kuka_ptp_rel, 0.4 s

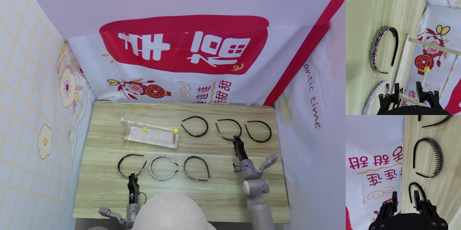R joints -22 24 5 -118 116 2 -32, 455 -275 132, 89 14 -44, -44 -6 -90, 31. L joints 57 11 21 -129 -102 -30 -3, 271 191 102, 91 13 -40, 36 26 90, 31. Camera 60 4 1258, 42 2 -91, 3 -100 0

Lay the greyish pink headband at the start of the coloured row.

L: PTP_REL {A1 3.96, A2 0.39, A3 0.49, A4 0.36, A5 -0.53, A6 1.79, A7 -9.86}
L: GRIP(31.2)
